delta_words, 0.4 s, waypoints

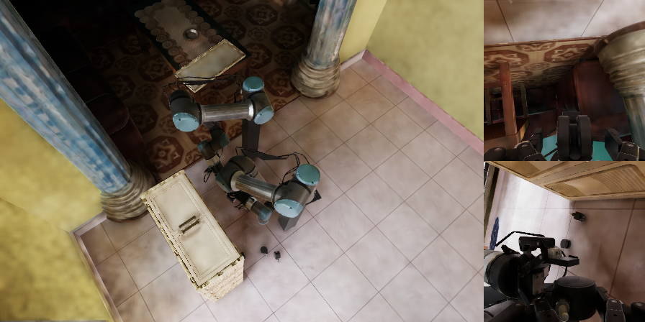R -84 1834 767, 50 62 -61, -55 77 33, 51. L -80 1836 760, -74 15 65, -67 -16 -72, 72. Camera 2162, 0 89 46, 100 0 0

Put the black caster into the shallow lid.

R left 89 up 104 away 80 cw 8 tipright 2 close 40 L close 1
